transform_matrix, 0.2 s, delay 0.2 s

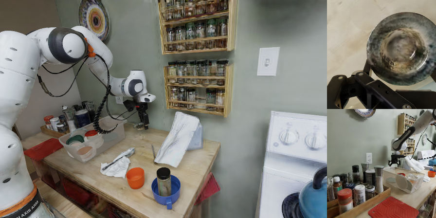R 652 34 60, 0 0 -100, 58 81 0, 84. Camera -64 -598 518, 78 52 -35, 53 -85 -8
matrix: -0.812 0.584 -0.004 0.652 0.584 0.812 -0.001 0.034 0.003 -0.003 -1.000 0.060; gripper: 0.084

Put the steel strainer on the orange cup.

matrix: -0.815 0.579 -0.005 0.646 0.580 0.815 -0.001 0.029 0.003 -0.004 -1.000 0.080; gripper: 0.044
